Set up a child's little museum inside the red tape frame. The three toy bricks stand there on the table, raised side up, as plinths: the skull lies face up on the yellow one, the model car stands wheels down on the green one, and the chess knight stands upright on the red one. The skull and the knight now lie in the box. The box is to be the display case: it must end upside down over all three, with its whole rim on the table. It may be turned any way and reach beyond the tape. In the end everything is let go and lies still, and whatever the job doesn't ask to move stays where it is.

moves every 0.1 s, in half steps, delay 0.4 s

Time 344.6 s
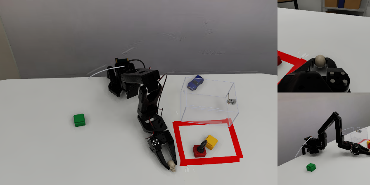C552 R534677321547529416587499548018

R500504500500500500507
R499506501
R499506501501500501508
R500504500
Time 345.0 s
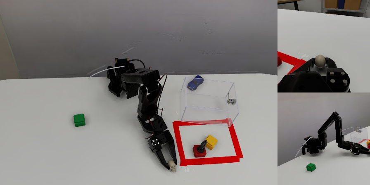C552 R534677321547528416587499548018

R500502500500500500514
R500504500
R500502500501500501496
R499502501501500501492
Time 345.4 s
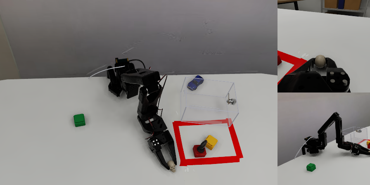C552 R534677321547528416587499548018

R499502501501500501494
hold
hold
hold
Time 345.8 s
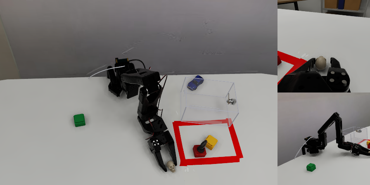C552 R534677321547528416587499548024

R501500501500500500510
R505500503500498497510
R504500504514498506513
R501500507525498516508
R499496508533498519500
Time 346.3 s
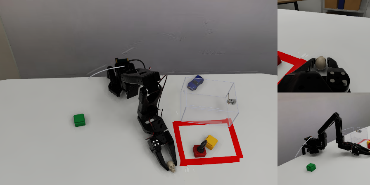C552 R534677321547528416587499548023

R499498508542498524500
R501494504542500524500
R501490501541500522500
R503492500542500524500
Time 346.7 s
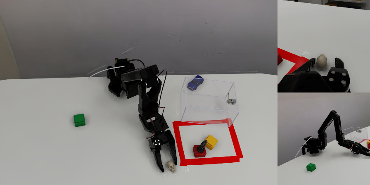C552 R534678322545542421587499549036

R503498503545498527500
R503500500534498520500
R503500500526500514500
R500504503516500509500
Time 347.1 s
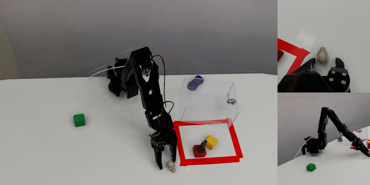C552 R533679324533575442587499549037

hold
hold
hold
hold
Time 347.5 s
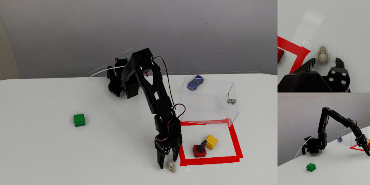C552 R533678324522589461587500549037

hold
hold
R498504494497494503500
R495506488494486505500
R496506490494486505500
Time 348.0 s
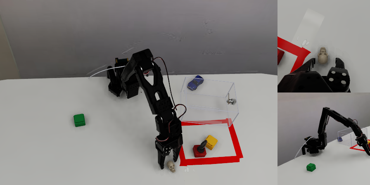C552 R533678324522590462587500549037

R499502490494492502500
R498500491496496501472
R498498494497500500472
R498498494497500500481
